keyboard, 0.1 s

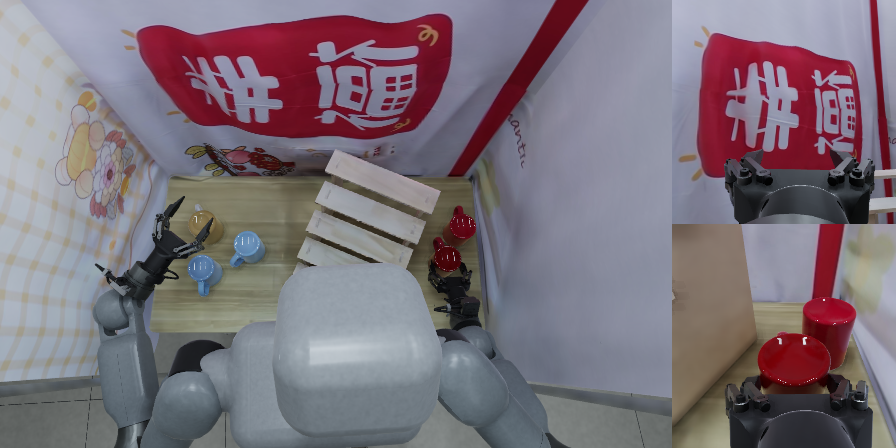R 326 1276 279, -5 56 82, 100 -1 6, 79. L -318 949 329, 59 -21 78, 80 0 -60, 88. Camera 1331, 0 96 30, 100 0 0

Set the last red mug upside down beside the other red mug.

R> r1 w1 x12
